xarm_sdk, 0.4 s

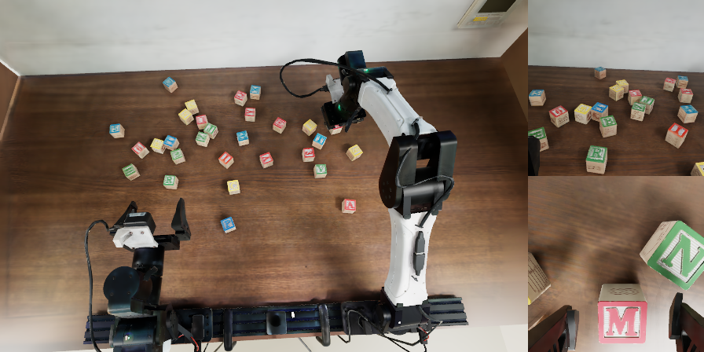R 522 -203 42, 21 5 -98, 25 -97 0, 62. L 245 248 185, 99 0 -10, 1 -100 7, 102. Camera 70 25 794, 36 -1 -93, -4 -100 0
right.set_servo_cartesian([521.6, -202.9, 42.3, 179.8, -12.3, 14.6])
right.set_gripper_position(516)
left.set_servo_cartesian([244.9, 248.5, 184.7, 145.5, -82.7, 34.9])
left.set_gripper_position(850)

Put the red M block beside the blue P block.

right.set_servo_cartesian([521.2, -204.0, 19.6, 179.7, -10.7, 14.6])
right.set_gripper_position(514)
left.set_servo_cartesian([244.9, 248.5, 184.8, 145.5, -82.7, 34.9])
